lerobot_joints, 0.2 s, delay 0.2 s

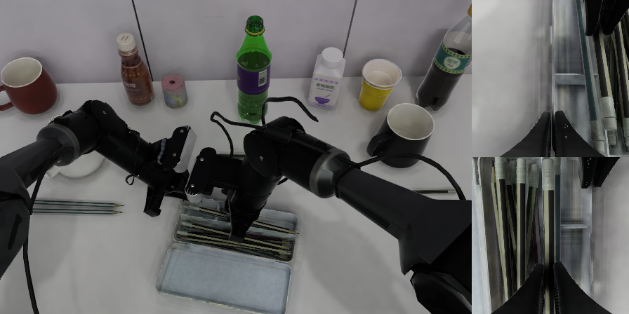R joints 39 118 -91 9 57 -42, 323 10 53, 3 25 -97, 97 -22 -3, 6. L joints -11 123 -86 -46 65 112, 372 81 28, -15 -65 -75, -98 21 2, 2. Camera 5 1 713, 55 1 -84, 0 -100 -1
{"right_j1.pos": 38.8, "right_j2.pos": 118.3, "right_j3.pos": -91.4, "right_j4.pos": 8.9, "right_j5.pos": 57.4, "right_j6.pos": -42.0, "right_grip.pos": 6, "left_j1.pos": -11.0, "left_j2.pos": 122.6, "left_j3.pos": -85.8, "left_j4.pos": -45.6, "left_j5.pos": 65.5, "left_j6.pos": 111.7, "left_grip.pos": 2}

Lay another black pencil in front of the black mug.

{"right_j1.pos": 40.0, "right_j2.pos": 118.4, "right_j3.pos": -94.9, "right_j4.pos": 4.1, "right_j5.pos": 63.9, "right_j6.pos": -38.2, "right_grip.pos": 0, "left_j1.pos": -11.0, "left_j2.pos": 122.6, "left_j3.pos": -85.8, "left_j4.pos": -45.6, "left_j5.pos": 65.5, "left_j6.pos": 111.7, "left_grip.pos": 0}
